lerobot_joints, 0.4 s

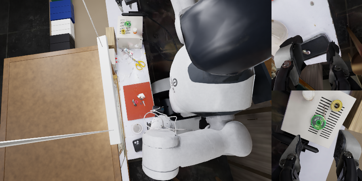R joints 72 -44 -129 -69 -91 -25 -78, 259 -588 298, -9 38 -92, 97 23 0, 56. L joints 143 91 -108 -133 12 12 -18, 193 170 106, 2 0 -100, -93 35 -2, 36. Camera 318 149 1094, -4 -24 -97, -99 16 0
{"right_j1.pos": 72.3, "right_j2.pos": -43.6, "right_j3.pos": -128.6, "right_j4.pos": -69.0, "right_j5.pos": -90.6, "right_j6.pos": -25.3, "right_j7.pos": -77.9, "right_grip.pos": 47, "left_j1.pos": 143.1, "left_j2.pos": 91.2, "left_j3.pos": -108.4, "left_j4.pos": -133.4, "left_j5.pos": 12.2, "left_j6.pos": 12.5, "left_j7.pos": -17.5, "left_grip.pos": 30}

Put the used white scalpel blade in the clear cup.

{"right_j1.pos": 72.3, "right_j2.pos": -43.6, "right_j3.pos": -128.6, "right_j4.pos": -69.0, "right_j5.pos": -90.6, "right_j6.pos": -25.3, "right_j7.pos": -77.9, "right_grip.pos": 47, "left_j1.pos": 152.5, "left_j2.pos": 94.0, "left_j3.pos": -120.4, "left_j4.pos": -120.1, "left_j5.pos": -5.6, "left_j6.pos": 18.5, "left_j7.pos": -25.1, "left_grip.pos": 30}
